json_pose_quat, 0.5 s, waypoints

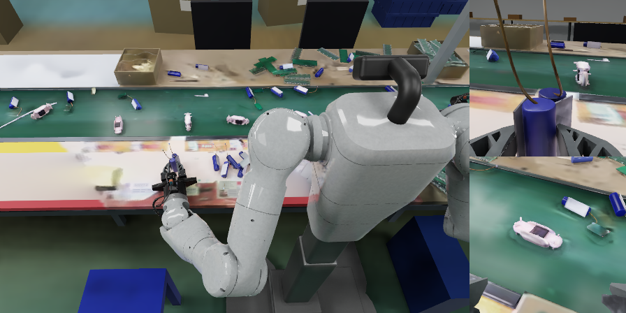R 365 -416 148, 77 28 -57, 36 -93 2, 79. L 237 503 44, 98 18 -11, 18 -98 2, 22. Camera -407 294 886, 63 -1 -78, -1 -100 0
{"right": {"position": [0.365, -0.416, 0.148], "rotation": [0.075, -0.870, -0.168, -0.457], "gripper": 0.079}, "left": {"position": [0.237, 0.503, 0.044], "rotation": [0.052, -0.740, -0.077, -0.667], "gripper": 0.022}}

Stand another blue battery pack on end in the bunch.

{"left": {"position": [0.236, 0.502, 0.047], "gripper": 0.037}}
